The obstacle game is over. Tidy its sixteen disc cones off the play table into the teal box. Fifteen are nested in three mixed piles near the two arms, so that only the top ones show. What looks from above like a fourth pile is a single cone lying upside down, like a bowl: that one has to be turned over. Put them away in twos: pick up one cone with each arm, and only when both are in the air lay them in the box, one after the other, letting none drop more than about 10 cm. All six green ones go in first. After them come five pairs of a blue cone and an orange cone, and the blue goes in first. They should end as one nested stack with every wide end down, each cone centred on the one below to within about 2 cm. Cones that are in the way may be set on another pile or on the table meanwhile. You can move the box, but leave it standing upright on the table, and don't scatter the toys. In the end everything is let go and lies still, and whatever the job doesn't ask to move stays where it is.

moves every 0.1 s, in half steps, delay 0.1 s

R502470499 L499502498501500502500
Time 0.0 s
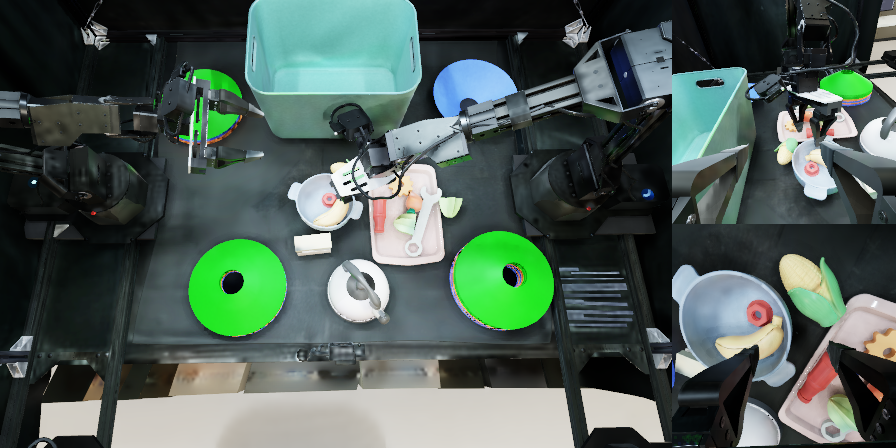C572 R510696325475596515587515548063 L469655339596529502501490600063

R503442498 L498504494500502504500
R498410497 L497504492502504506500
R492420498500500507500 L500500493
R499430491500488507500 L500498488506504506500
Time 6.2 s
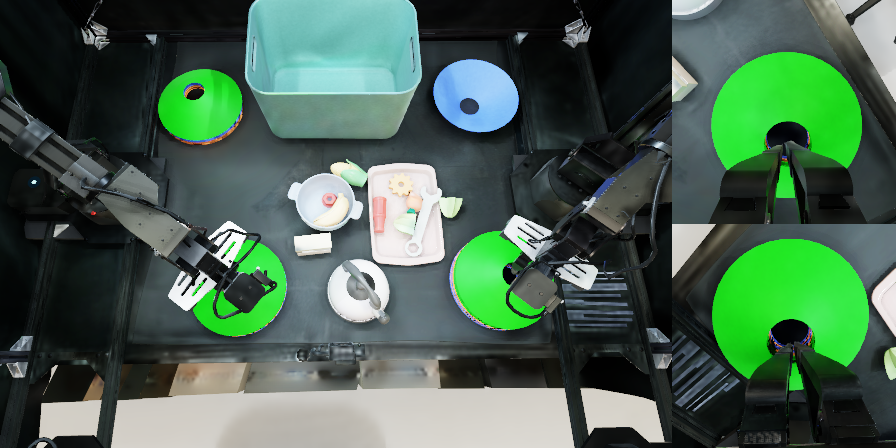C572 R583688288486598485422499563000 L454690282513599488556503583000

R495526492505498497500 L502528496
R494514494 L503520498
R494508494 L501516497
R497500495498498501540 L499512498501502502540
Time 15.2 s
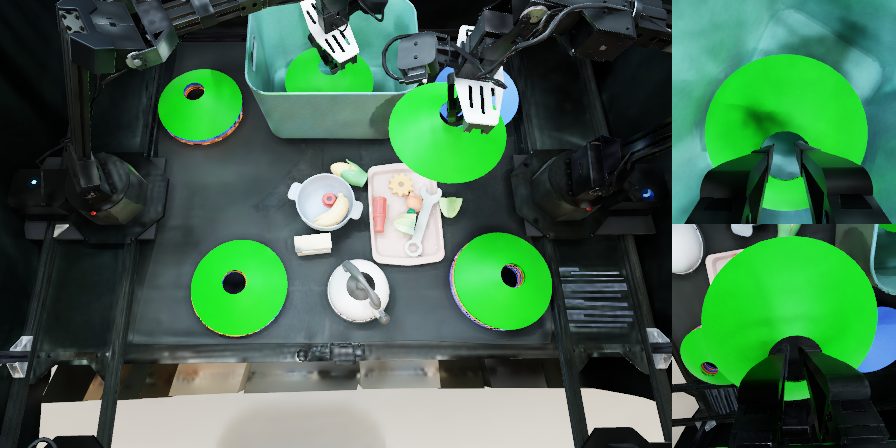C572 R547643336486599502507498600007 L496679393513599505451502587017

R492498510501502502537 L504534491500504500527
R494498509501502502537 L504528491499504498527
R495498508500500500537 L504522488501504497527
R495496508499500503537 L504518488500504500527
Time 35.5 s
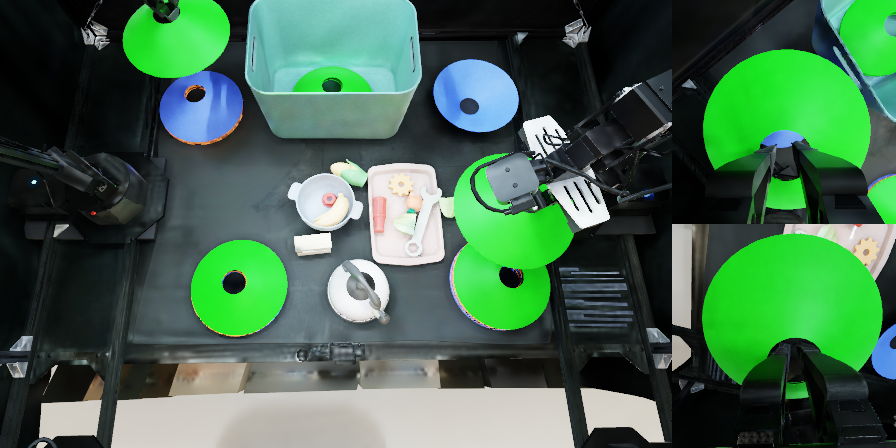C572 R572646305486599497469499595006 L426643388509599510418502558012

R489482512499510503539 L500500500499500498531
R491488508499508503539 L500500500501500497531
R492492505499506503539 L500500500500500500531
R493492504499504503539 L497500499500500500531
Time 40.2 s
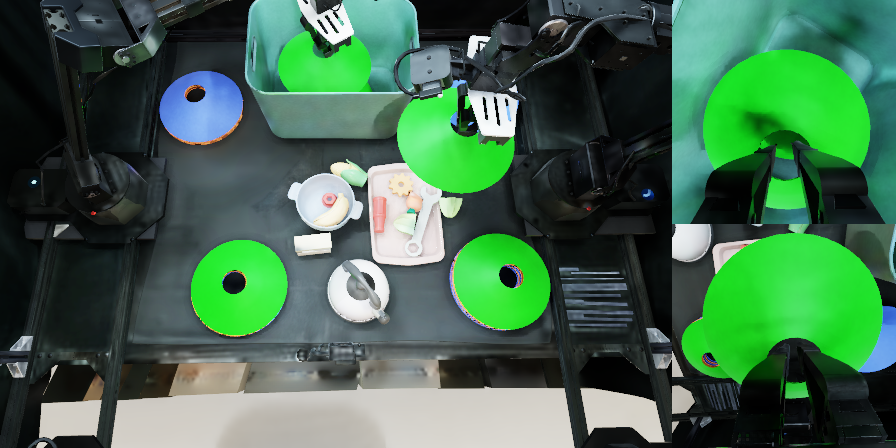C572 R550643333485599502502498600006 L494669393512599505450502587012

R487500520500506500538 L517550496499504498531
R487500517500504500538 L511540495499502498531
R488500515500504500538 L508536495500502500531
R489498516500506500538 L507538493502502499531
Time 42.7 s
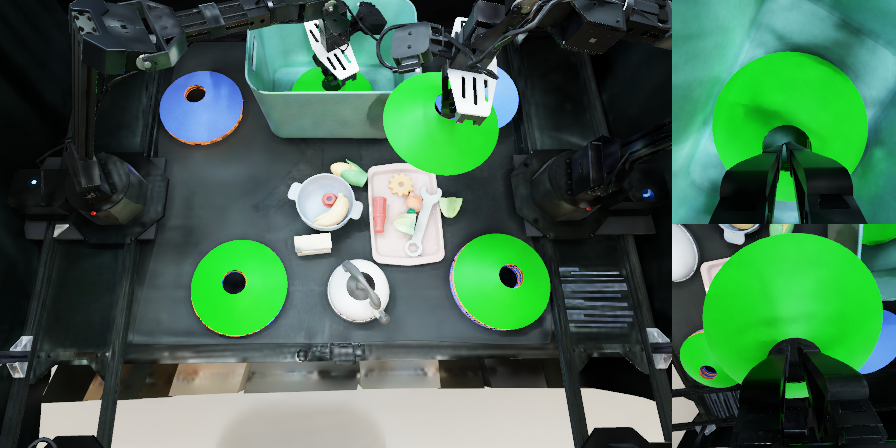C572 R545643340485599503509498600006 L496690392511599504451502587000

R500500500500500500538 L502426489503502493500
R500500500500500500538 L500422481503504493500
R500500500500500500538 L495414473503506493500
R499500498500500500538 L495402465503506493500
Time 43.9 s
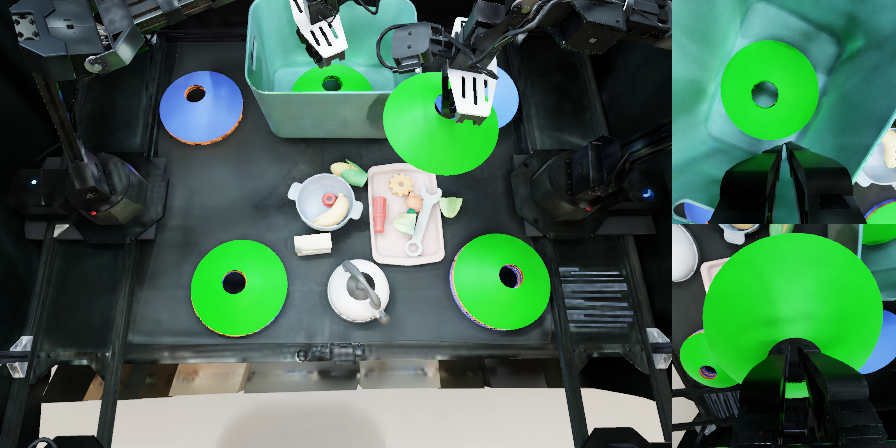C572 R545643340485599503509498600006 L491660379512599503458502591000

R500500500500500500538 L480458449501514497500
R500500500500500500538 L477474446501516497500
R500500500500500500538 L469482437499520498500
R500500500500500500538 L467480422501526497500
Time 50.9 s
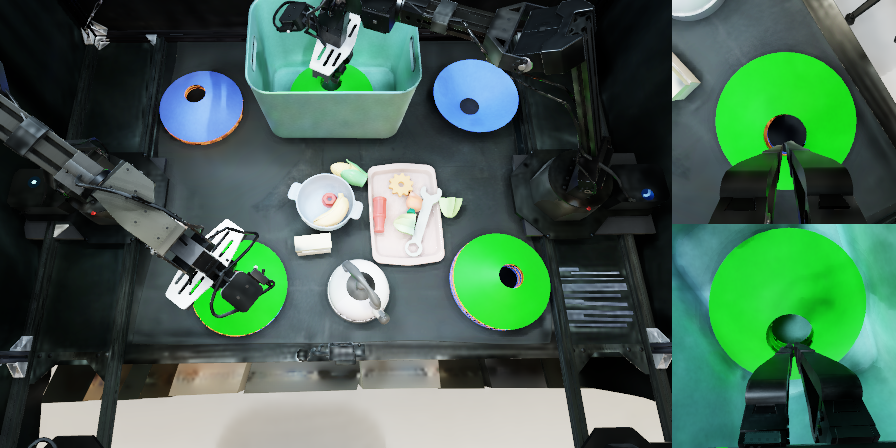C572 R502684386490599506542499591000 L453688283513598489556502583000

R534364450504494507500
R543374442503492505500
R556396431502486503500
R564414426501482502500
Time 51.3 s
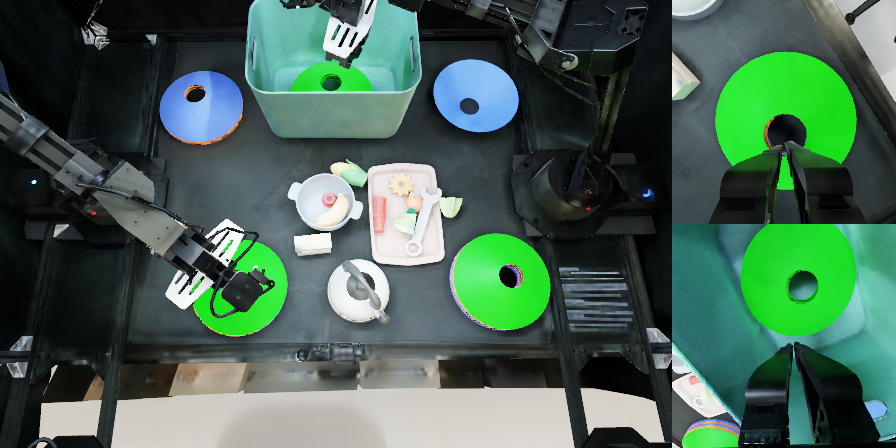C572 R508663378487599507538499593000 L453688283513599489556502583000

R563440427500476504500
R559462429499472503500
R555476437499472503500
R553486438499474503500
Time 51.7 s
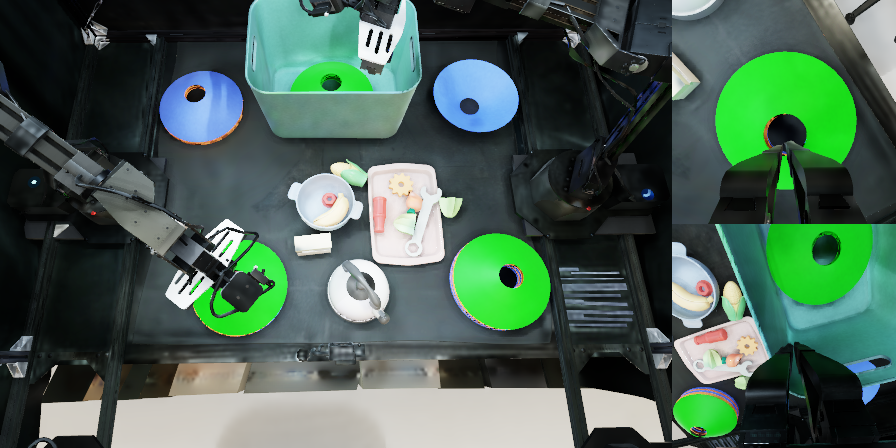C572 R519653366485599505523499597000 L453688283513599489556502583000

R553494438499474503500
R555498434499472503500
R535500454498482501500
R533500455498482501500
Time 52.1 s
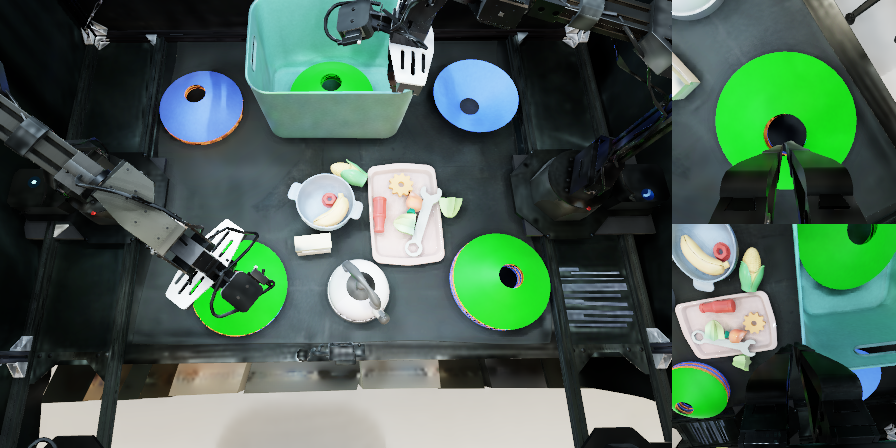C572 R528652356483598503507499600000 L453688283513599489556502583000

R543506449498480501500
R552504436498474501500
R535504454498482501500
R536504456498482501500
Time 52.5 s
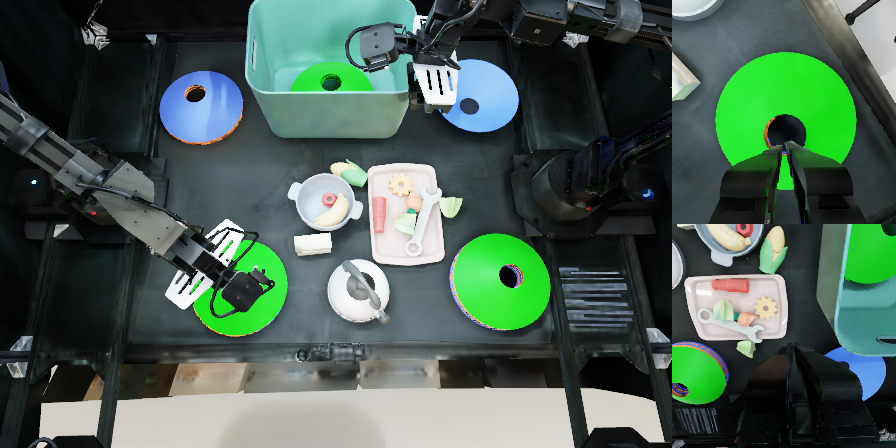C572 R535652348481598500495499600000 L453688283513598489556502583000

R543508449497480499500
R552506436497474499500
R532506454497482499500
R533508455499482498500
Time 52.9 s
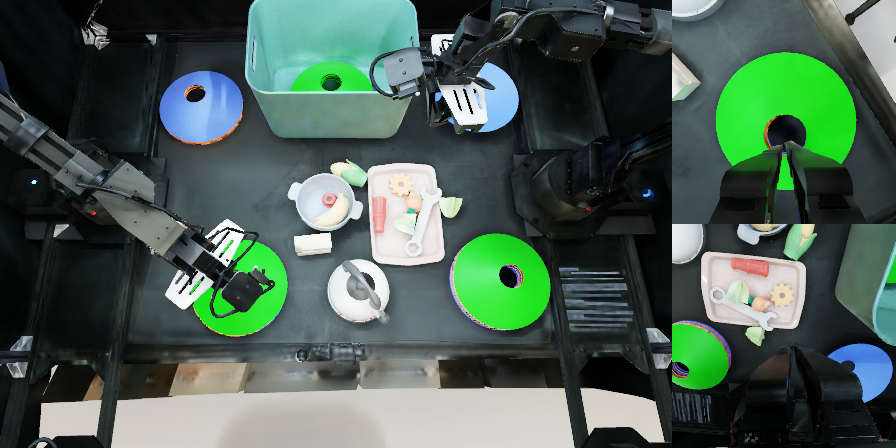C572 R543651340480598497482499598000 L453688283513598489556502583000

R542510450499480498500
R552508436500474500500
R534508457499482498500
R534510457499482498500
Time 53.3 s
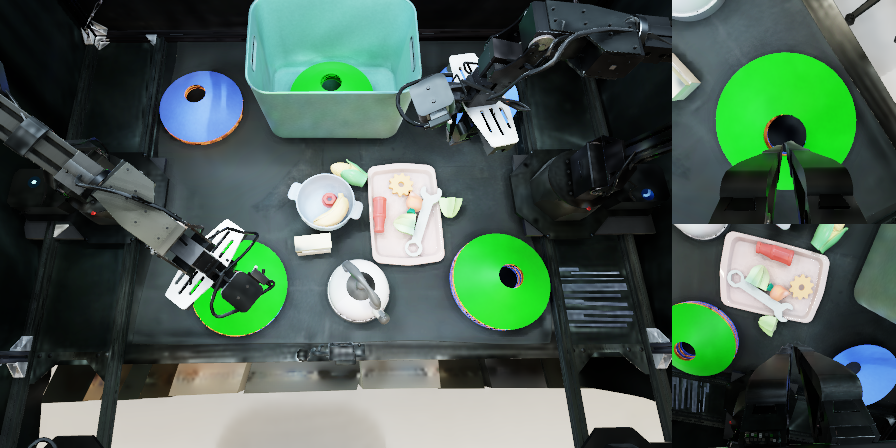C572 R550651332479598495470499595000 L453688283513598489556502583000

R543512452498480497500
R552512436498472497500
R535510454498480497500
R536510456500482496500
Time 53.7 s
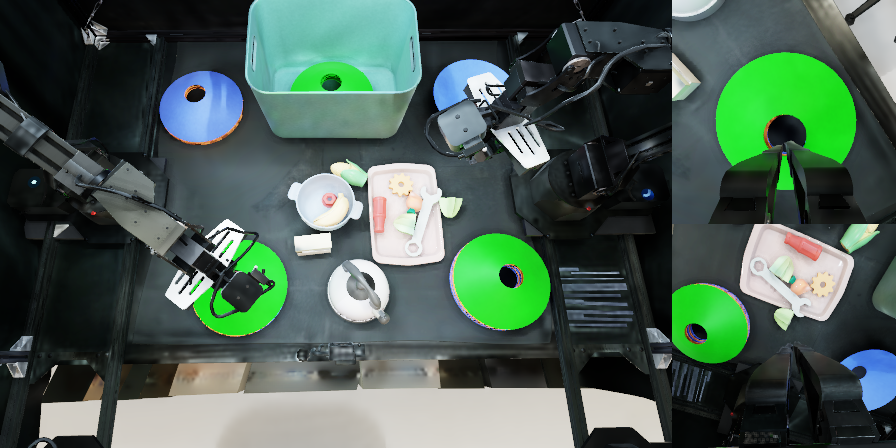C572 R557651324479597491457499591000 L453688283513598489556502583000

R542512450501480497500
R552514436501474497500
R534512457500482496500
R535514459500482496500
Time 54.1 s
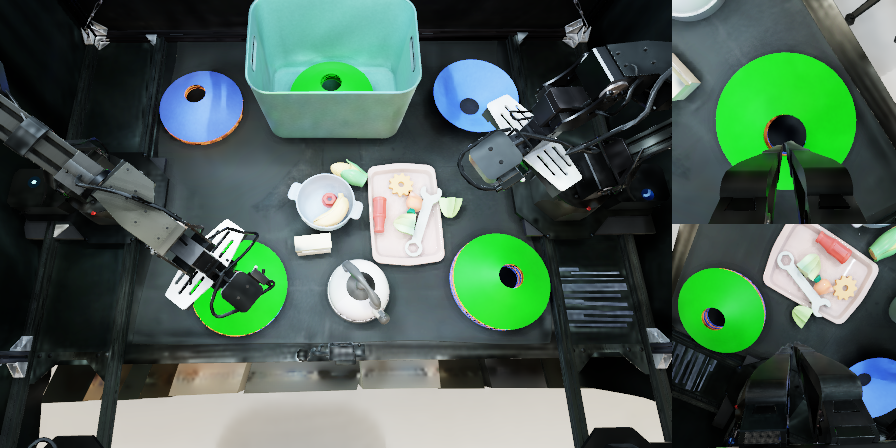C572 R564651315479597488445498584000 L453688283513598489556502583000

R543518452500480496500
R550518437501474497500
R550526437502470496500
R549536438502468496500
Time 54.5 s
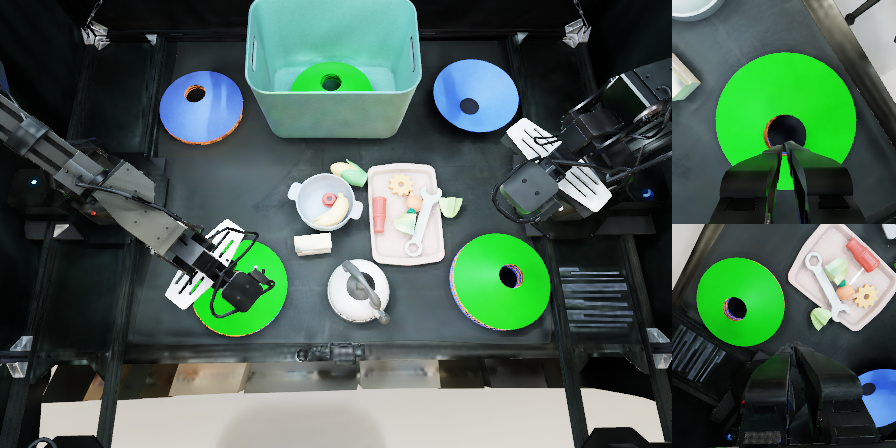C572 R571652307480597484434498575000 L453688283513598489556502583000

R541538448502474496500
R535548454501482497500
R533560455502488496500
R530564457503490498500
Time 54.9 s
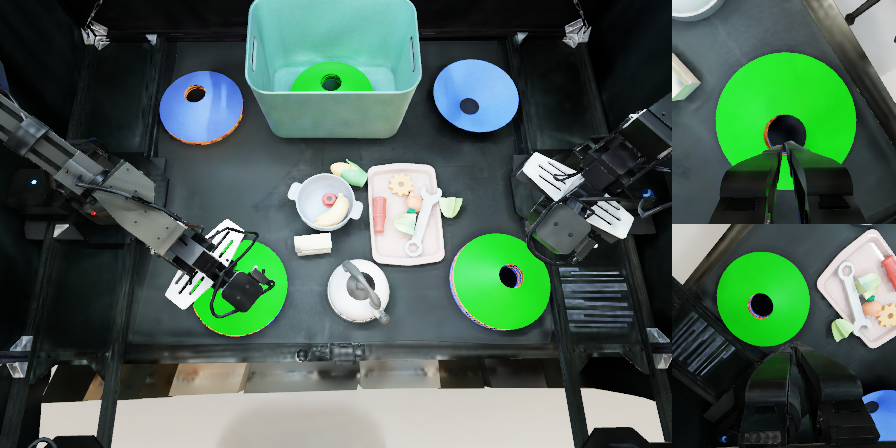C572 R578657298482596481424498565000 L453688283513598489556502583000

R527572464505492497500
R520582471504498495500
R516586476504500495500
R509564485504502495500
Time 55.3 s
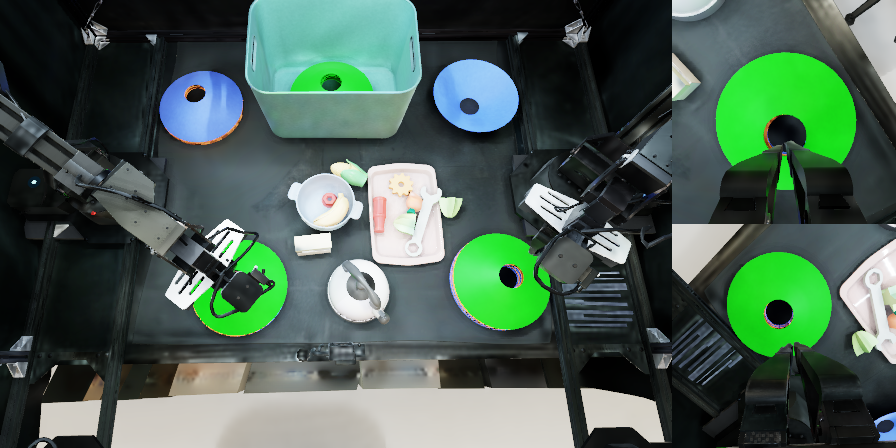C572 R582668292482596479421498561000 L453688283513598489556502583000

R506556491
R504554495505500497500
R504552495
R504546495505500497500
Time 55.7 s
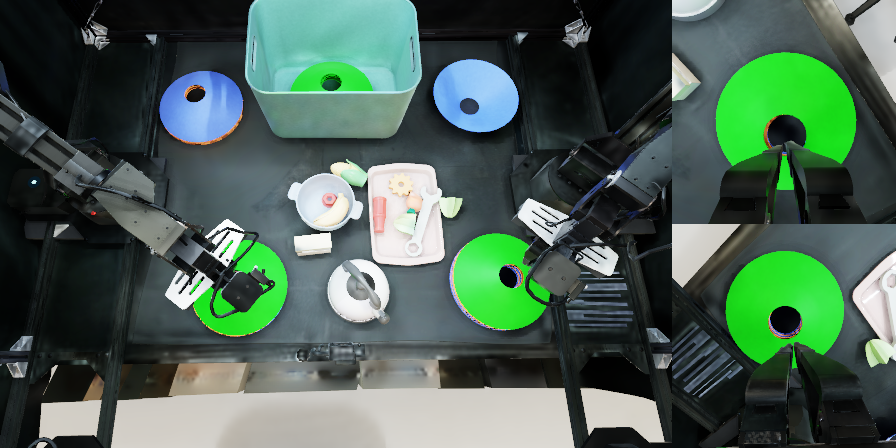C572 R583676290482596479421498561000 L453688283513598489556502583000

R505540497505502497500
R503536498504502495500
R504532500504500495500
R503530501505500497500
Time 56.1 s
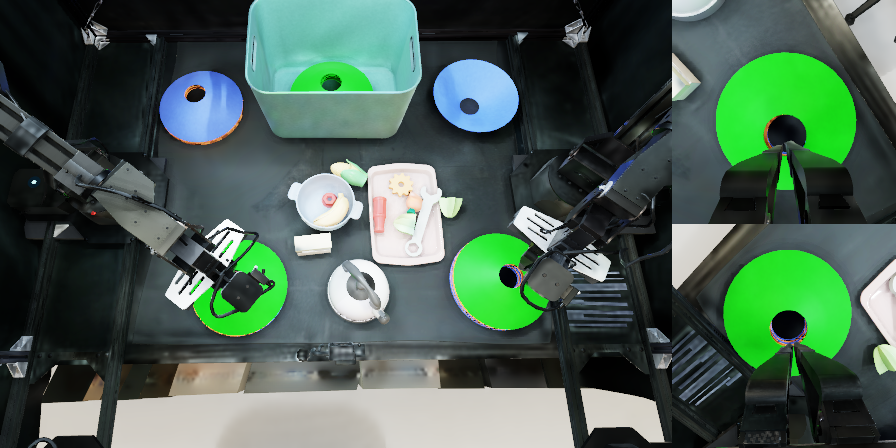C572 R584681289482596479421498561000 L453688283513598489556502583000

R503530501505500497500
R504530500504502495500
R504526500504502495500
R503518501505502497500
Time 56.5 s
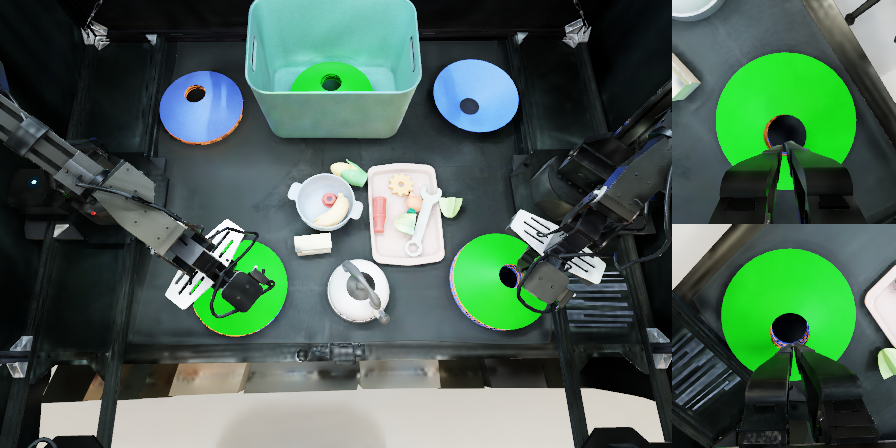C572 R584684288482596480421498561000 L453688283513598489556502583000

R504516502505500497500
R504514502505500497500
R502514503504500495500
R502514503504500495500
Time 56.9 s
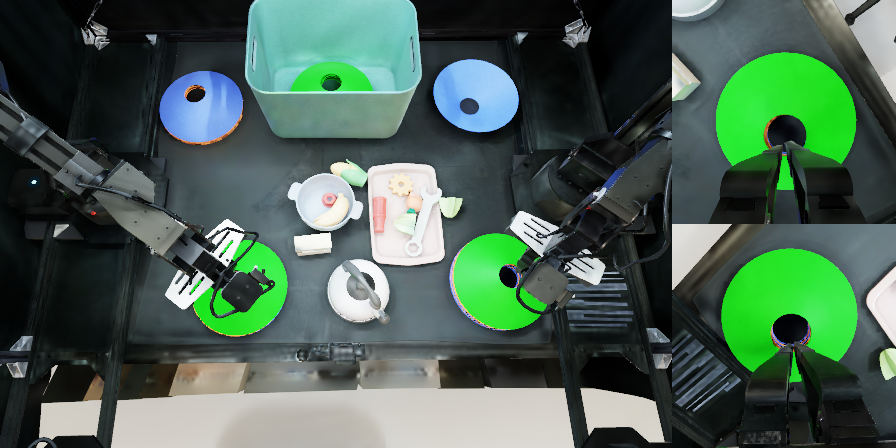C572 R584684288482596480421498561000 L453688283513598489556502583000

R501510502
R501506502
R501504502
hold
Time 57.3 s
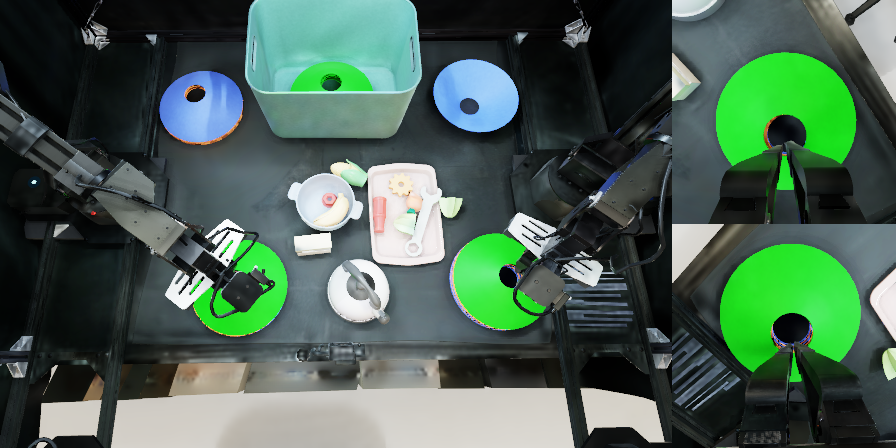C572 R584686288484597481421498561000 L453688283513598489556502583000

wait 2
R501518502507500496500 L503518498501500502500
R502536503512500493500 L506536498503500505500
R500546500514500491500 L508540497
R499548498512500490500 L505536497502500503500
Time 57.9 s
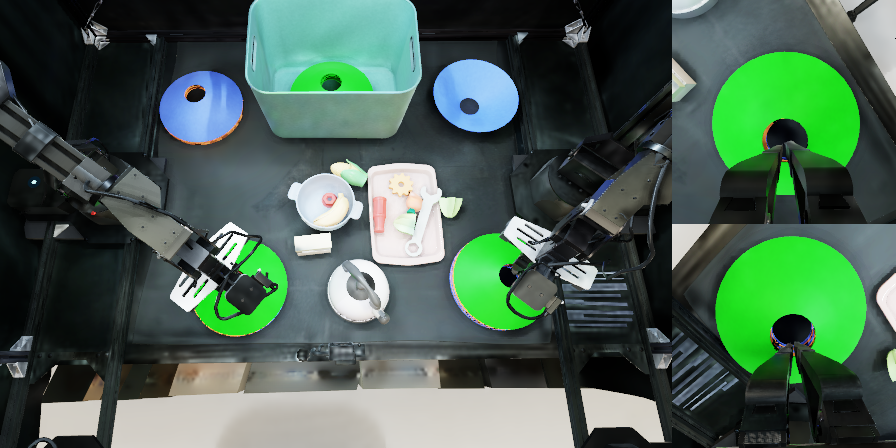C572 R584690289487598486421499561000 L454692282512599490556502583000

R497538495507500493500 L505528497
R497528495505500497500 L504522500
R496516493 L502516499
R497508495 L503512498
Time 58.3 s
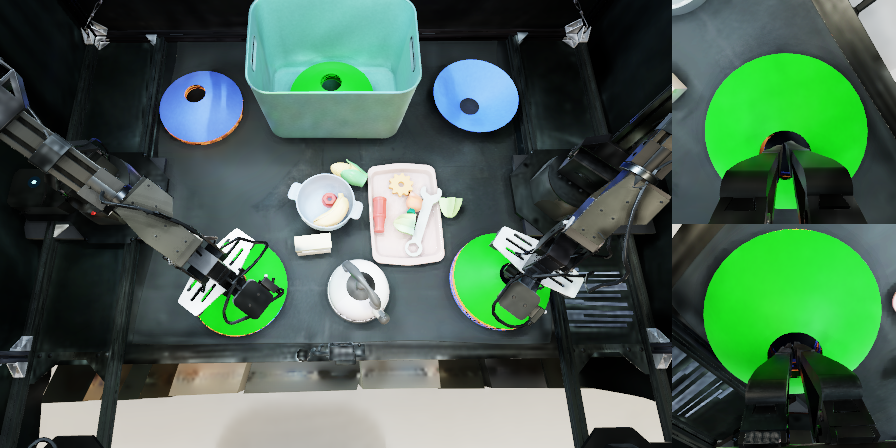C572 R584696288491599490421499561000 L455696281511599490556502583000

R500502496500500500540 L502508499500500500540
R501500497500500500540 L500504500500500500540
R499500498500500500540 L500502500500500500534
R499500498500500500540 L499502503500500500533
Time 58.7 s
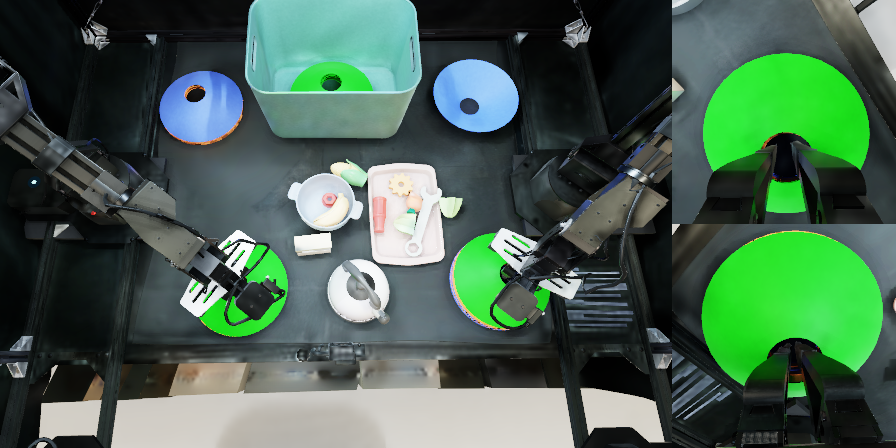C572 R584697288491599491421499561003 L455697281511599490556502583011

R501500497500500500540 L499502503500500500532
R501500497500500500540 L501502502500500500532
R501496497498500501540 L499500503500500500532
R498492497498500501540 L499496503500500500532
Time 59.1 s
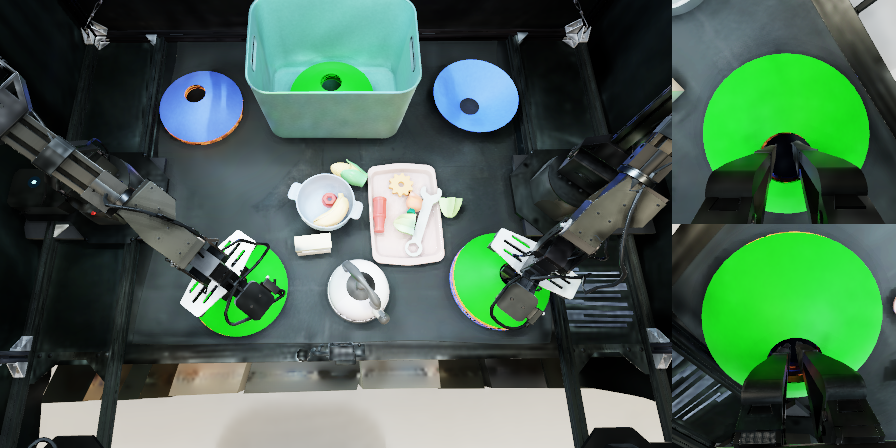C572 R583697288491599490421498561004 L455697281511599490556502583012

R500490496497500502540 L499492503499500498531
R498488494495500503540 L499490503499500498531
R500488496495500503540 L499488503499500498531
R498488497498500504539 L499488503499500498531
R499490498498500504539 L499488503499500498531
R499490498497500502539 L501488502499500498531
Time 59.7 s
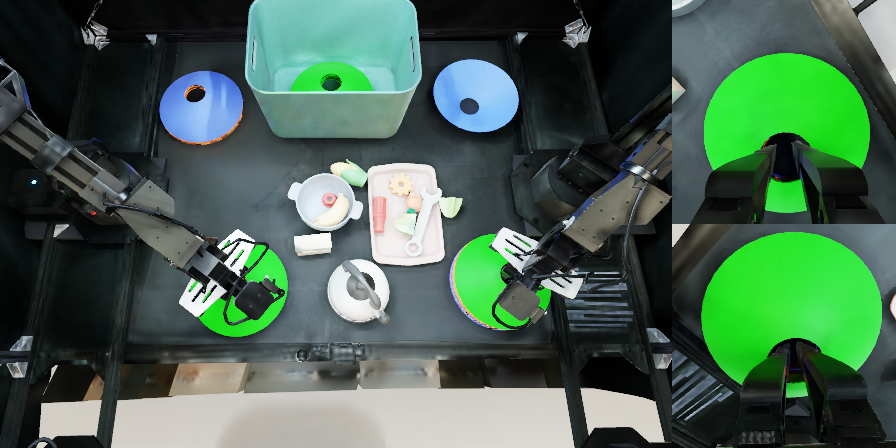C572 R583695287490599489421499561005 L455696281511599490556502583013

R501488497497500502539 L499486503499500498531
R502490499497500502539 L501486502498500497531
R502490499498500501539 L501486502498500497531
R502490499498500501539 L501486502498500497531
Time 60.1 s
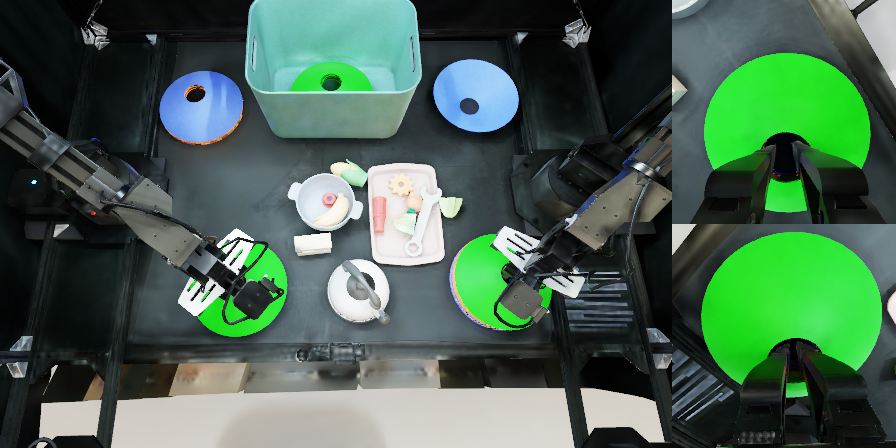C572 R583694287489599488421499561005 L455695281512599489556502583013

R499488498497500502539 L499486503499500498531
R498486497497500502539 L501484502499500498531
R499476498499500503539 L501474502499500498531
R500466500499500503539 L501464502499500498531
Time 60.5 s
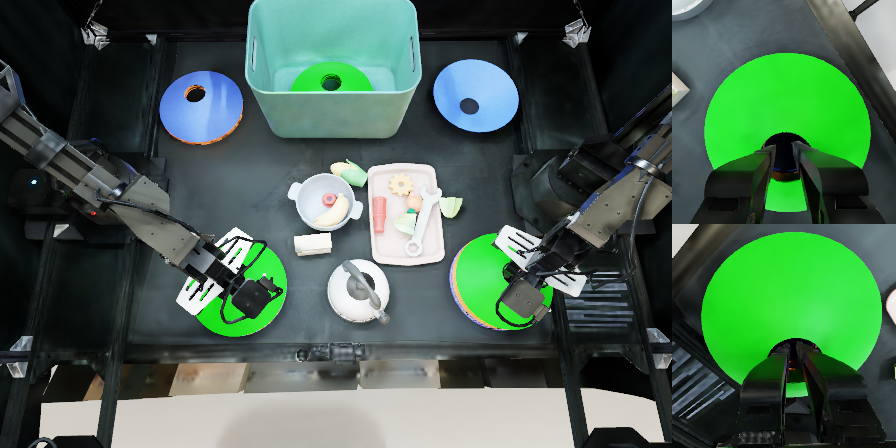C572 R583693288489599487421499561005 L455694281512599489556502583013

R494426499497500502539 L508422505498498497531
R489394502497500502539 L510388508498498497531
R480386513497516502539 L518374531498486497531
R473394524498530501539 L522376550499474498531
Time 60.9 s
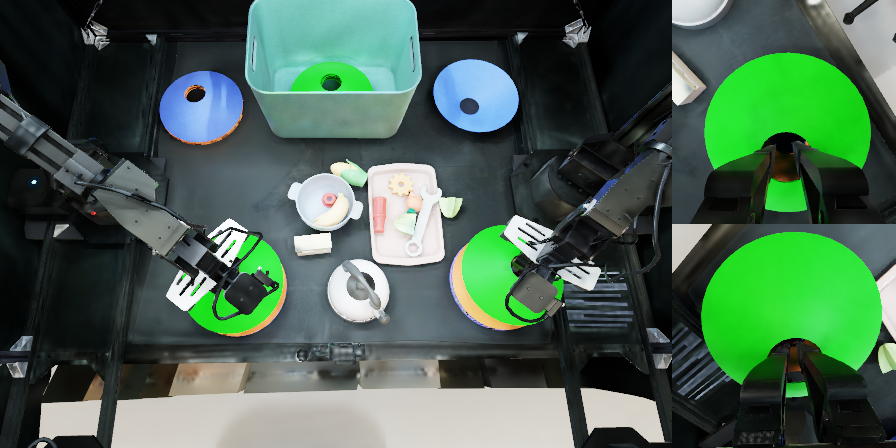C572 R583682289489599488421499562005 L455682282512599489556502583013

R468404535498540501539 L527382566500464500531
R463408542499542503539 L527386573500462500531
R461410546499542503539 L527388576500462500531
R459410547499542503539 L526388578500464500531
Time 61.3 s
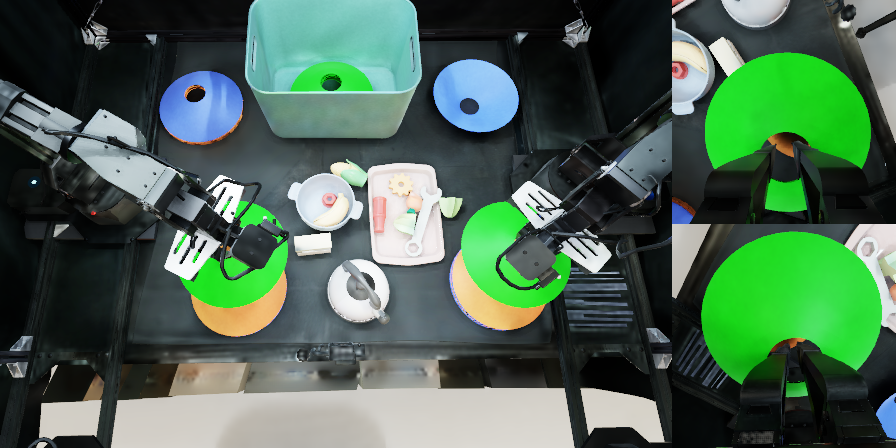C572 R579667295487599491438499578005 L458663294512599492539502592013

R460410549499542503539 L526388578500464500531
R460410549501542502539 L525388577500462500531
R470426538501534502539 L518426550499474498531
R478446526498524501539 L509466525500488500531
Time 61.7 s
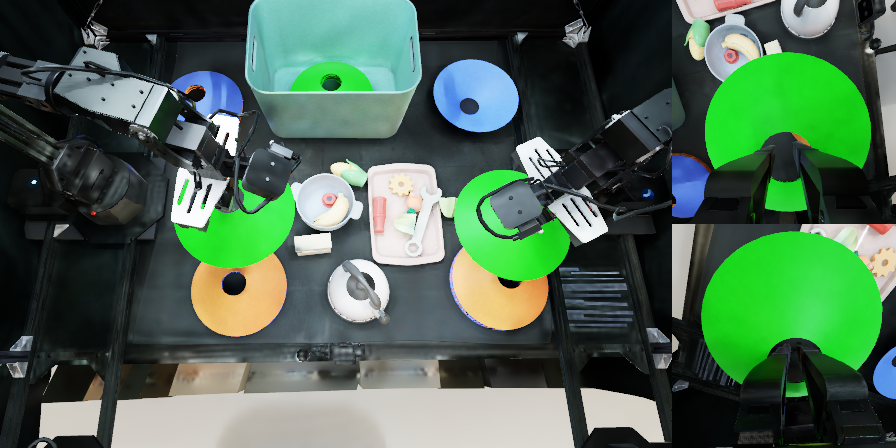C572 R573653303486599495459499591005 L462645307513599495519502598013

R485462517498516501539 L503488505500496500531
R486470511499512503539 L504492502500498500530
R488474507499510503539 L503494501499498498530
R491476508499510503539 L504492502501498497530
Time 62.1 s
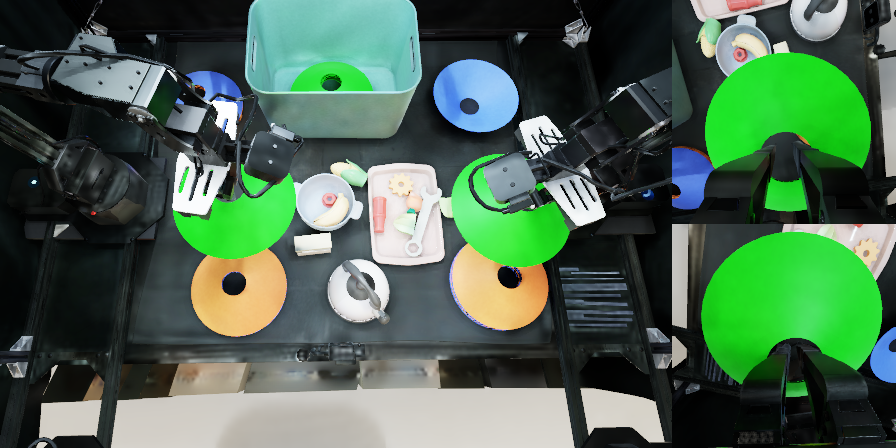C572 R571648306486599496468499595005 L462643308513599496516502599013

R489476509499510503539 L504496502500498500530
R489476509499508503539 L501496502500498500530
R489476509501508502539 L501498502500498500530
R493482507501506502539 L500500500500500500530
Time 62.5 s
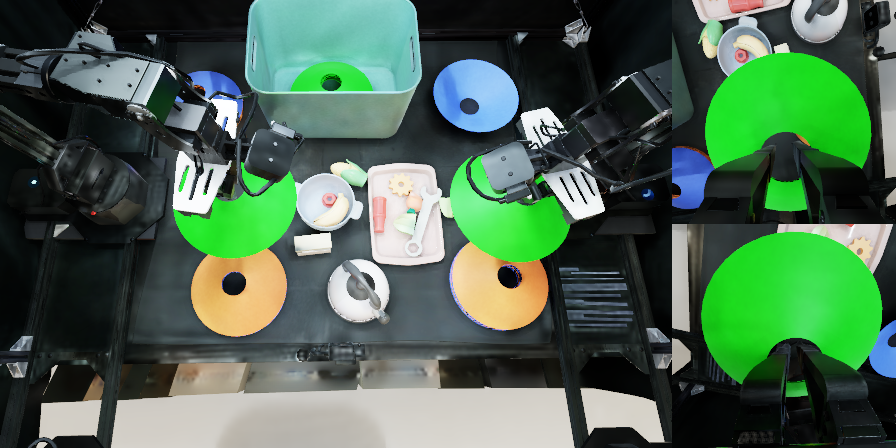C572 R570645307486599497472499596005 L463643309513599496516502599013

R495488503499504503539 L500500500500500500530
R496490500499504503539 L501500502500500500530
R496490500499502503539 L500500500500500500530
R496490500499502503539 L501500502500500500530
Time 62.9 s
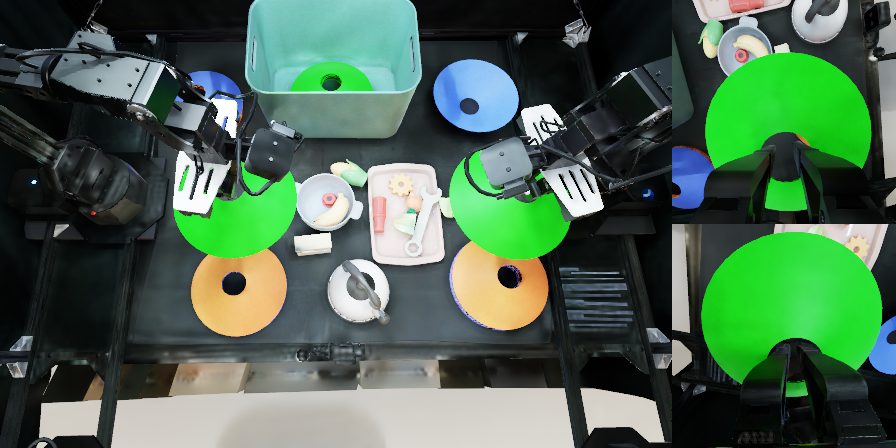C572 R570644307486599498473499596005 L463642309513599496515502599013

R496490500499502503539 L499500498500500500530
R497492499499502503539 L499500498500500500530
R498496501498502501539 L500502500500500500530
R500498500500500500539 L500500500500500500530
